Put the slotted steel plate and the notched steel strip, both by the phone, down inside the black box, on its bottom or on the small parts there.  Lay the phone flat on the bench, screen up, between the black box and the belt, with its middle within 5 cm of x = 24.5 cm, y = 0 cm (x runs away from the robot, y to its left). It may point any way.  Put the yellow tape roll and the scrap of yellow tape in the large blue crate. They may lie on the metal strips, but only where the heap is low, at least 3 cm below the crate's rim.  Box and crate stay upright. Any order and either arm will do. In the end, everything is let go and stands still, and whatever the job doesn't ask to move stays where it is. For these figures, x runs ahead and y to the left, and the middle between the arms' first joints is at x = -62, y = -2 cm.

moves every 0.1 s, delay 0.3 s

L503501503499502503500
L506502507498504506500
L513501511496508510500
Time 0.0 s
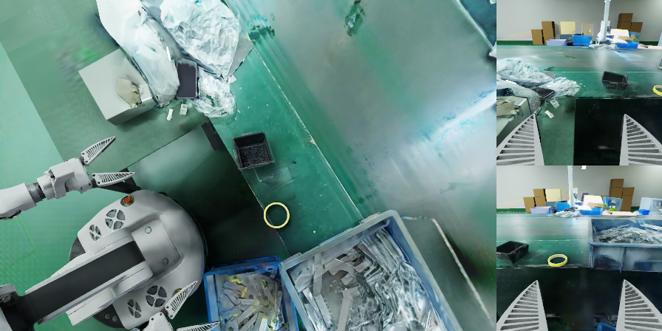C581 R474774186579539547551502414119e325722123 L406775298580539546550499414119e267719218

L517501514495510513500
L521498516495511514500e545584585
L523497518495512515500e545563613
L522497522496514515500e527508648
L514497520499510515500e519480636
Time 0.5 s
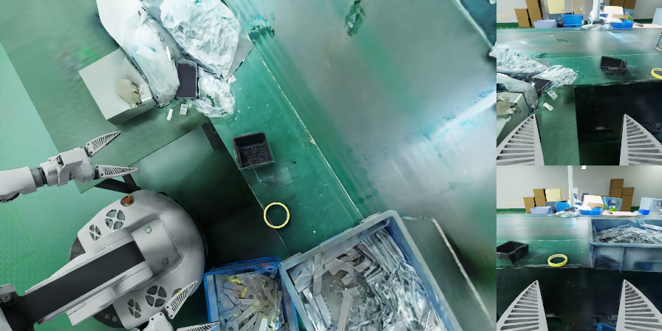C581 R474774186579539547551502414119e325722123 L408779303576555536542501409119e271732231

L512497525498512519500e526449648
L512496531498515523500e539424655
L513495539497517526500e551399653
L513492546497517528500e564378640
L514488553498516528500e574365616
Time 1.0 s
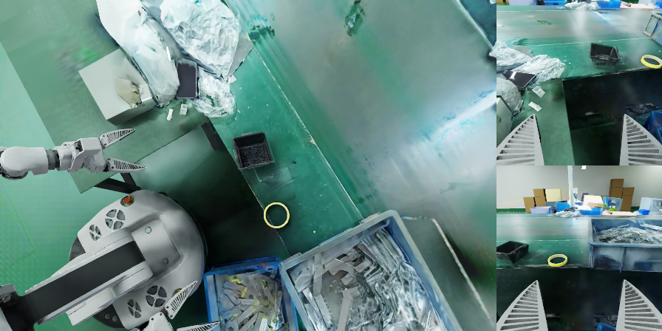C581 R474774186579539547551502414119e325722123 L416782304572566521531497405119e281739268

L514487552498502523489e569374580
L513486550498488517489e560391548
L512490547500480513484e550418526
L511496537500479509489e538459515
L516489532501481504484
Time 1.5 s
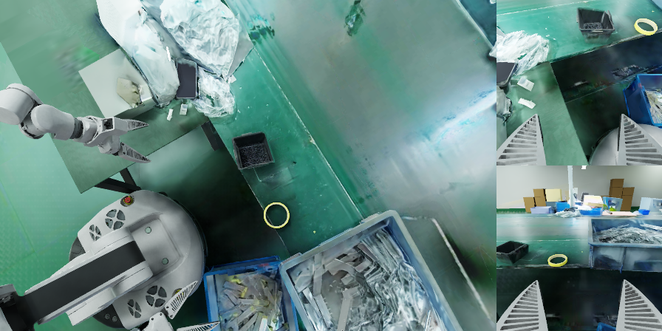C581 R474774186579539547551502414119e325722123 L422785312551586502517493402110e300707308

L522484529500480501489
L524483527499479501484e527494514
L526483526499479501489e527478513
L524484529498479500484e528467513
L520481526500482501489e527461512
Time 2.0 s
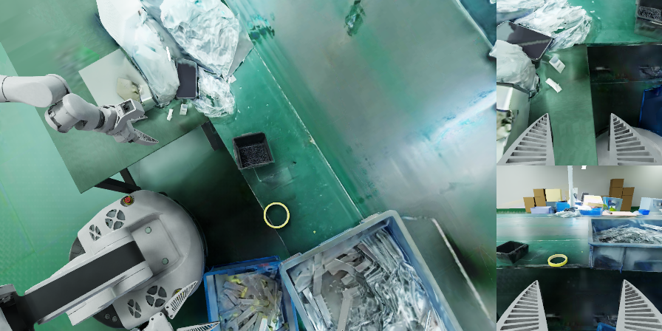C581 R474774186579539547551502414119e325722123 L421791323531595511548494412081e318691317

L520481528499478502500e537449511
L520482531499474504489e548439508
L520483536498470506489e556437505
L516484543499466508484e561434501
L511484551501463509489e564434496
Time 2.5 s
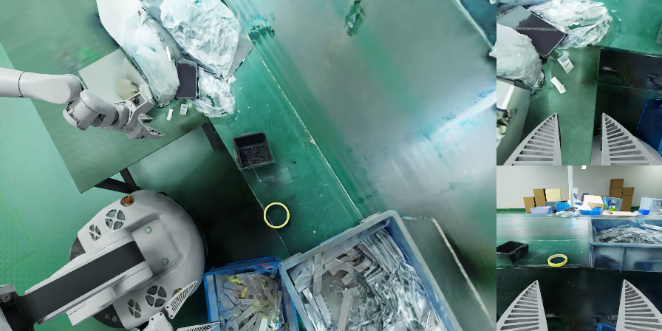C581 R474774186579539547551502414119e325722123 L425794325524596510562492422057e328685322

L509486558503463510486e561442492
L509487560504465509491e556455489
L515496549504476503500e541479492
L512515525501488500500
L502526510498492501500
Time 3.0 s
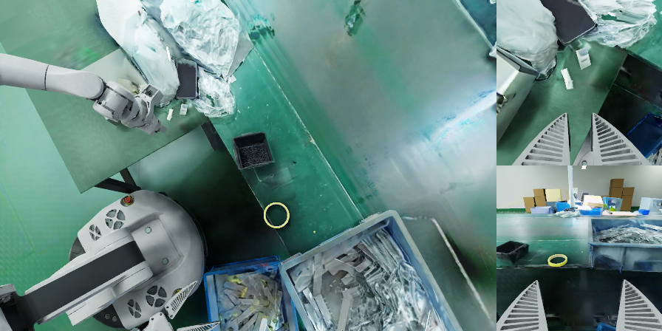C581 R474774186579539547551502414119e325722123 L427798331507599508588497453030e348672323

L499525507498493501500
L500515504499495500500
L500512501
L501512500499498500500
L500512501
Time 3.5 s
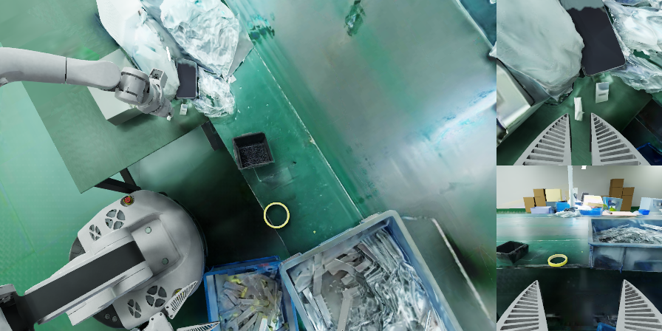C581 R474774186579539547551502414119e325722123 L430804342503599510596499473028e361670321

L500510501
L500508500500499500500
L500507500
L501507500499499500500
L501507501
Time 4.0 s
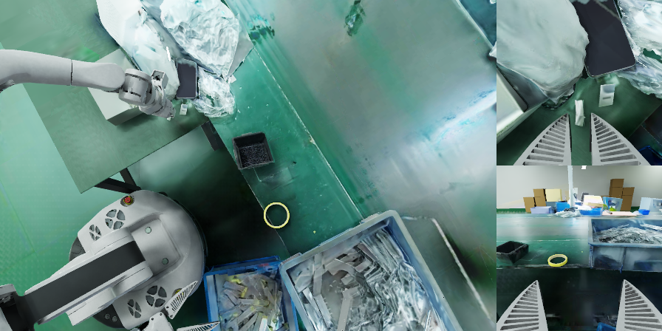C581 R474774186579539547551502414119e325722123 L430809342503600509597499476028e363673321

L500507499500499500500e499509502
L500505498e497508502
L495505500
L497502501
hold
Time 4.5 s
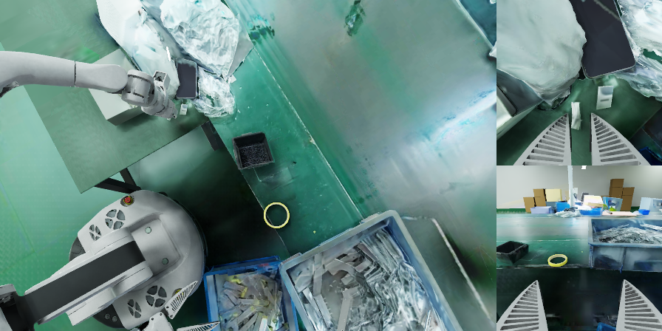C581 R474774186579539547551502414119e325722123 L432812342503600509597499477028e364675321

hold
L499502503
L499503505
L500503504
L502502501
L502501500
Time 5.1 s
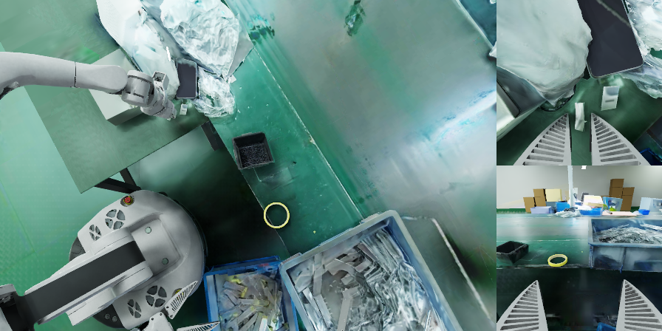C581 R474774186579539547551502414119e325722123 L430813343503600509598499478028e363676321

hold
hold
L502500499
L502500499
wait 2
L500501500
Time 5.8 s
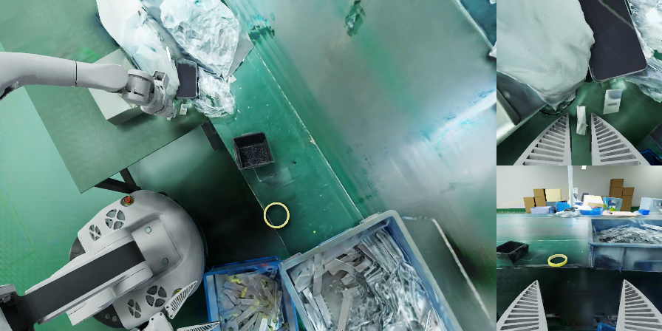C581 R474774186579539547551502414119e325722123 L430814344502600509598500478028e364677321

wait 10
L500501500
hold
hold
hold
hold
hold
L500501500
hold
hold
hold
hold
hold
L500501500500500500472
L500501500500500500472
L500500500499500500489
L499500500499500500491
L499500500500499500491
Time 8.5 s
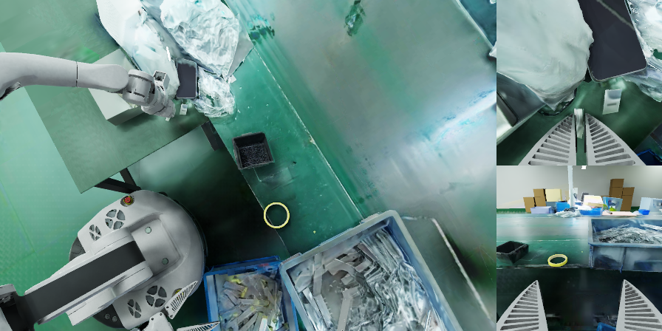C581 R474774186579539547551502414119e325722123 L430814344503600509597499477011e364677321

L499500500500499500491
hold
hold
hold
hold
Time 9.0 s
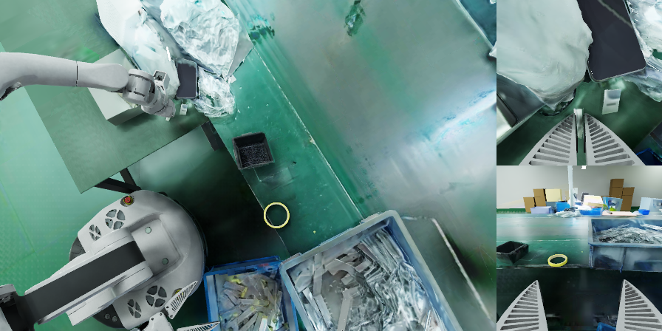C581 R474774186579539547551502414119e325722123 L431814344503600508597499477010e364677321

L500488500
L501475500
L519466505
L536463510
L532479508501504500491
L528487504501507501491
L526490500501513499491
L522493498502517497491
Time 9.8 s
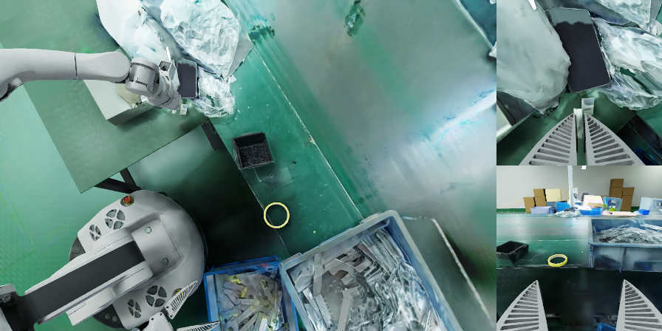C581 R474774186579539547551502414119e325722123 L440801347505599510597497476010e366674320

L522494499503518496491
L524493498503518495493
L525492498503518495500
L525492497503518496500
L500500500500500500500
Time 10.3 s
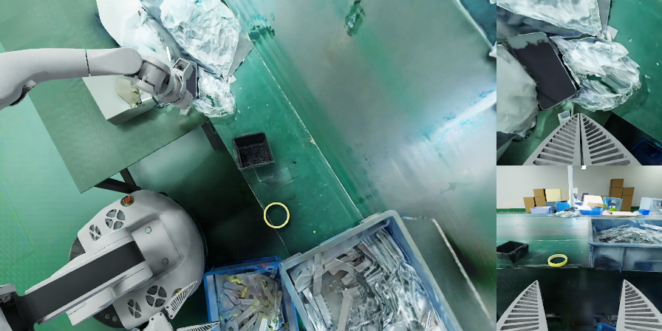C581 R474774186579539547551502414119e325722123 L453797348512599512587495452000e373674317

L500500500500500500500
L503499503501503499500
L504498499
hold
hold
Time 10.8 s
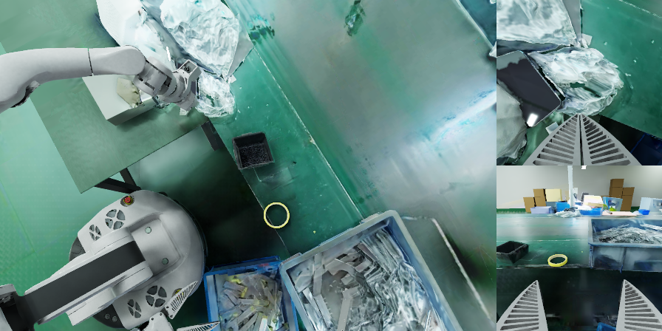C581 R474774186579539547551502414119e325722123 L459796348518598512579493438000e375673316

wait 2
L492503497499499503514
L483507494498498505510
L478511493498497507523
L478512493498496506516
L481511495498497505509
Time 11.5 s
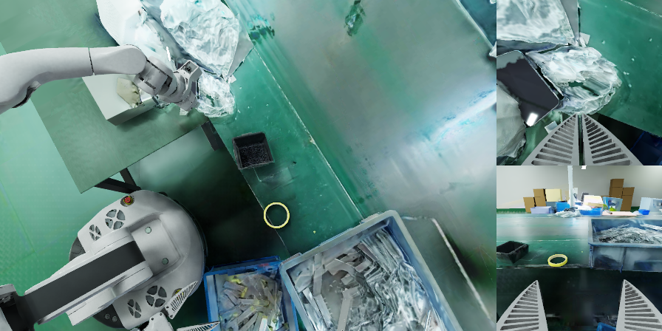C581 R474774186579539547551502414119e325722123 L458796347516598511579494439006e376673316

L486509497498497504500
L490509499499498503500
L493510499
L495510499
L496508500
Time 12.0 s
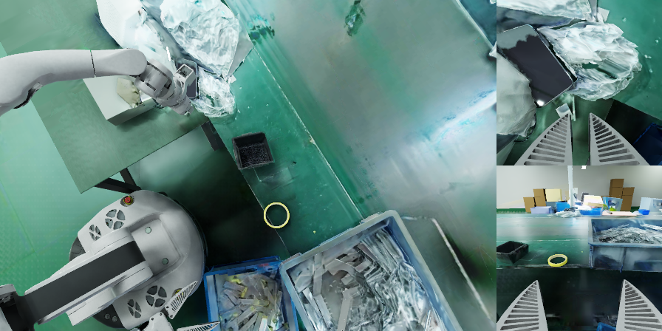C581 R474774186579539547551502414119e325722123 L449801344507599508582499443025e376675316

L496507501
L496507501e501497499
L496507501e501497499
L503501499
L502500499
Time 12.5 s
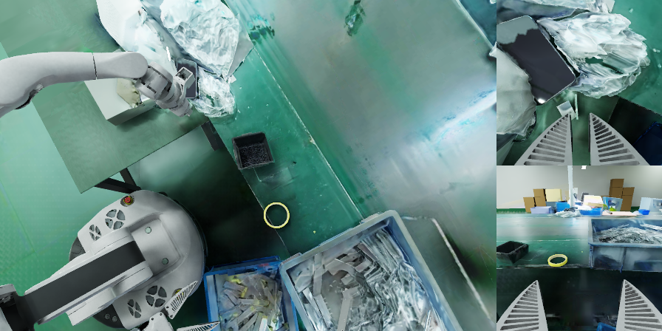C581 R474774186579539547551502414119e325722123 L447805344506600508582500443025e377676316

hold
hold
hold
hold
L500501501503499498500
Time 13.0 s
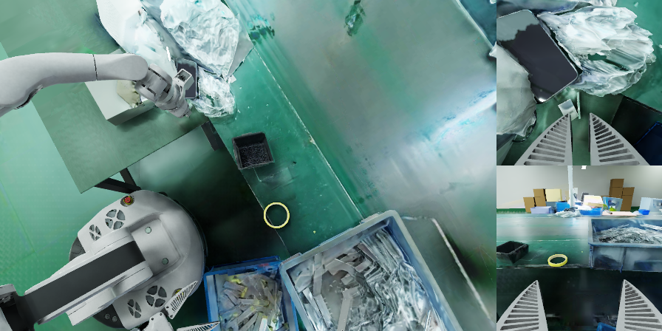C581 R474774186579539547551502414119e325722123 L446807344506600508582500443025e376676316

L500502501506498496500
L499502500509496494493
L499503501511495492493
L499504500508497494493
L498504500504498497500
L498504501503498498500e502496499
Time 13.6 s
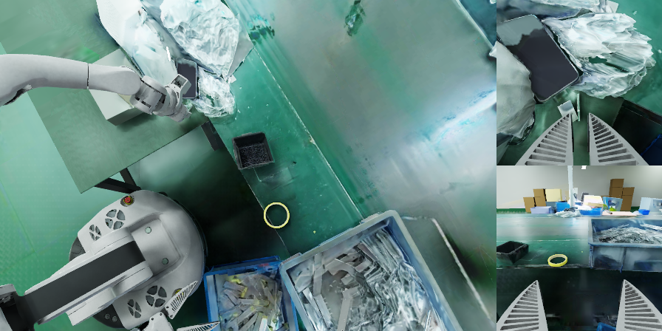C581 R474774186579539547551502414119e325722123 L447808344512598518584500446020e371675319

L497506500503498499500e504496498
L506499499
L504499499
hold
hold
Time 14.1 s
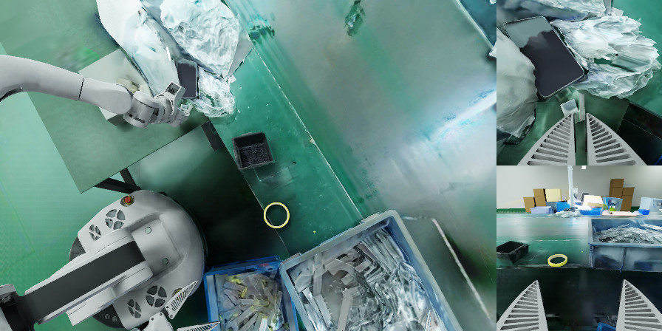C581 R474774186579539547551502414119e325722123 L445811344516595526586499449015e367675320

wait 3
L500489501
L500478502
L500479505503495499511
L501486509507490498511
L501493510508487498519
L501498509509486498514e522497492
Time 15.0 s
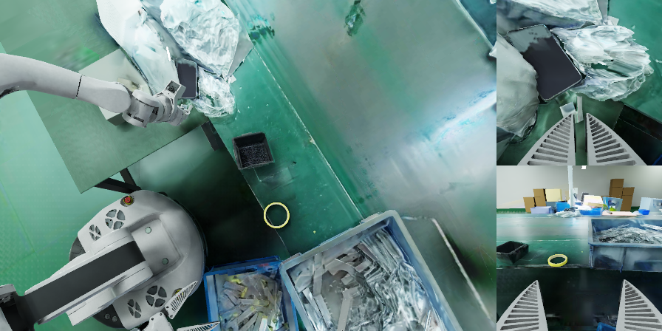C581 R474774186579539547551502414119e325722123 L446806344517595528586500450017e367673320

L499502508509485499520e528499489
L505496511510486498515
L502499511509486498521
L498503509508487499515
L499502505506492500507
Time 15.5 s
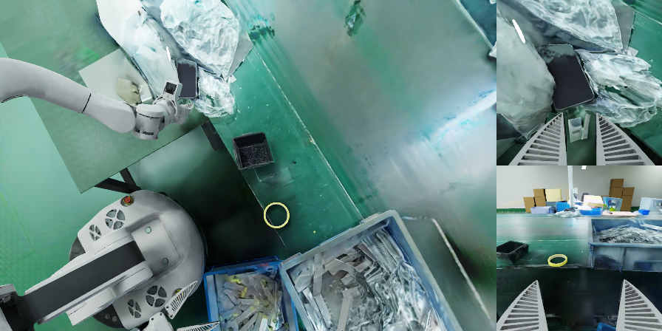C581 R474774186579539547551502414119e325722123 L447802350511588546596502472046e374672317

L501500504505493500514
L499501506505492500514
L500501506505493499508
L499501504504494500500
L498502504504494500509
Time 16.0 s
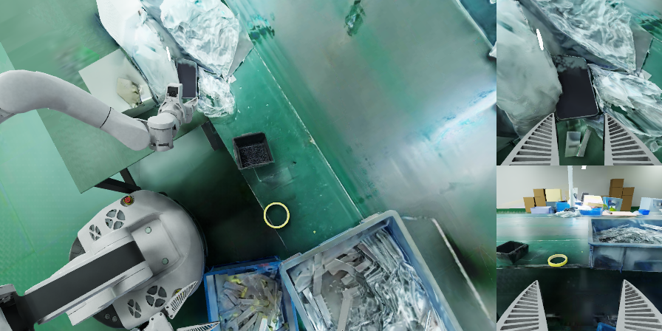C581 R474774186579539547551502414119e325722123 L447802355504582558600502491071e386674310

L500501505504494500508
L498502504503494500505
L498501501502497500500
L497502499
L497502499
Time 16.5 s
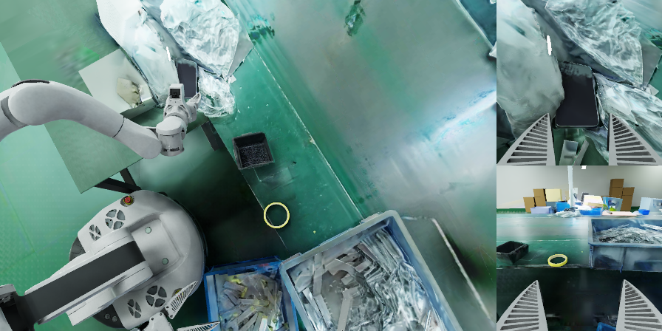C581 R474774186579539547551502414119e325722123 L448802357498577564600500502082e393676305

L497502499
L496502499
L496502499
L496502499
L496502499
L496502499
L498501500
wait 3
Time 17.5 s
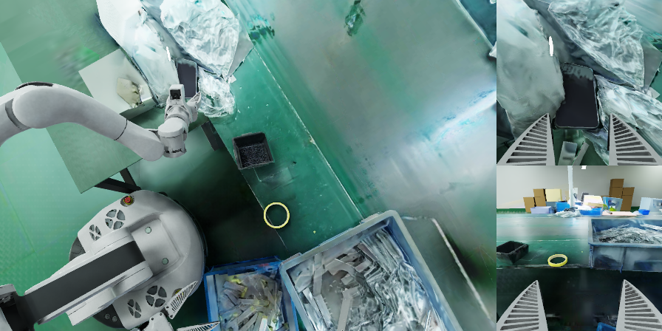C581 R474774186579539547551502414119e325722123 L448802357497576565600500504083e395677303

L498504503
L498507506
L499508507499500501500
L500505504
L501504503
L502505503
L501505503e496507505
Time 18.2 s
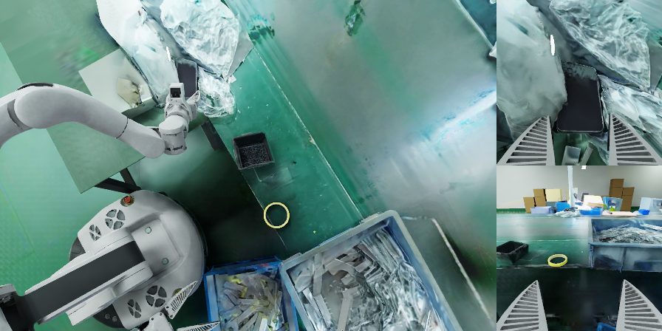C581 R474774186579539547551502414119e325722123 L446804360496577564600502505083e395679304

L501505502e496507505
L498506504
L500504503
L502501502500501500460
L503500501500501500460
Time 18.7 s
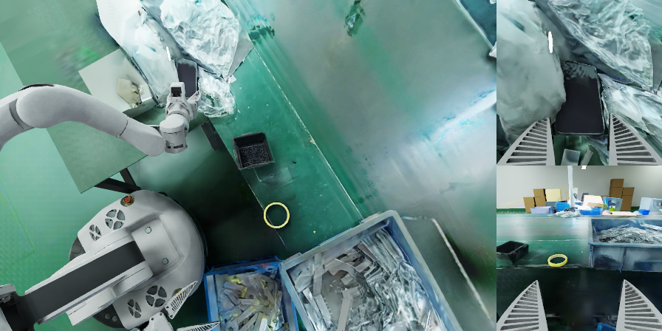C581 R474774186579539547551502414119e325722123 L446807361496577564600502505083e394681305

L502500501500501499460
L502500500500500499460
L502499500500500500460
L502499500
hold
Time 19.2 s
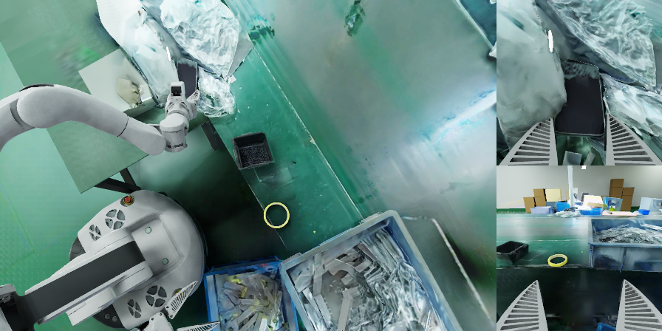C581 R474774186579539547551502414119e325722123 L446808361496577564600502504073e394682305

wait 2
L501489493
L501479487
L505471481502504498490
L506469476504507497490
L503473475506512497490
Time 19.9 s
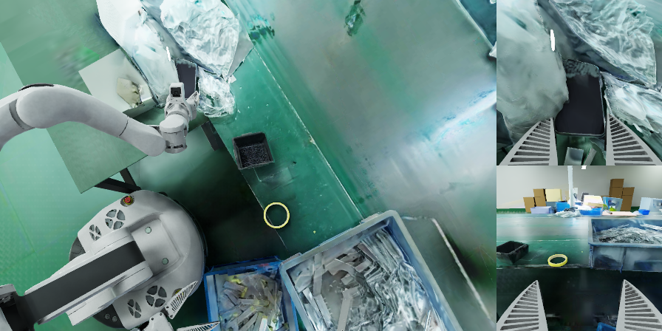C581 R474774186579539547551502414119e325722123 L445806359495577563600503505073e394680304

L504475477507516496490
L510478476506517496490
L516479476507517496490
L527485481504519497490
L536491486501519498490
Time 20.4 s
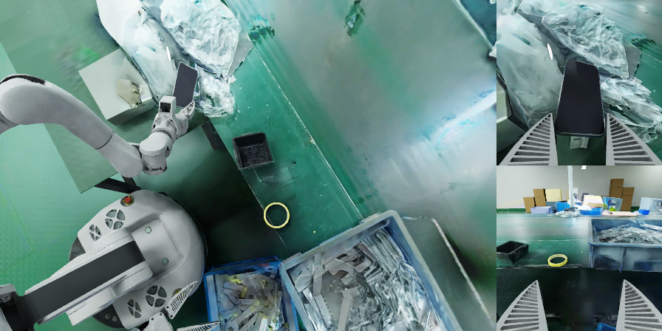C581 R474774186579539547551502414119e325722123 L445795347510572569599500486073e393669303

L539493492501516499490
L538495494500514499490e502492494
L538495495500513499490
L537495495501513499490
L539496495501513499490
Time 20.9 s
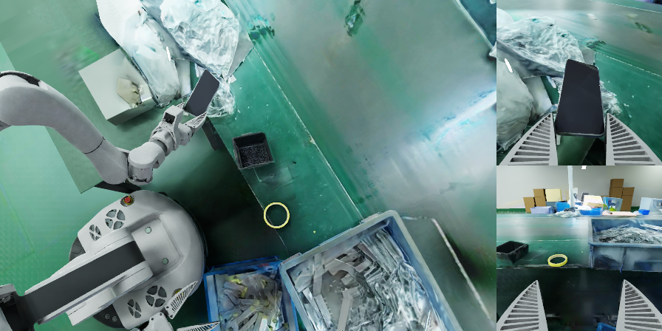C581 R474774186579539547551502414119e325722123 L459791340532568565590498457073e393664300

L537496495500512500490
L537496494500513500490
L539495493500514499490e498502503
L535495493501513499490e499503503
L532499492500512500490
